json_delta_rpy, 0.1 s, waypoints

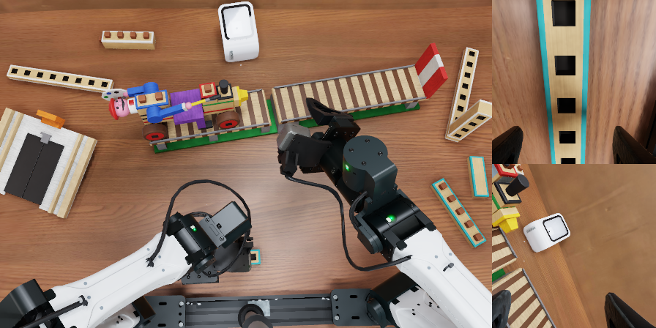R 321 -82 259, 86 41 -29, 46 -40 79, 57. L 104 110 53, 0 0 -100, -100 -2 0, 57. Camera 22 33 910, 31 -2 -95, -3 -100 1

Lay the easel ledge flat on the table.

{"right": {"rotation": {"roll": -0.2, "pitch": 0.1, "yaw": 0.0}, "grip": 0.56}, "left": {"position": {"x": 0.4, "y": 0.3, "z": -18.3}, "rotation": {"roll": 0.1, "pitch": 0.0, "yaw": 0.6}, "grip": 0.56}}
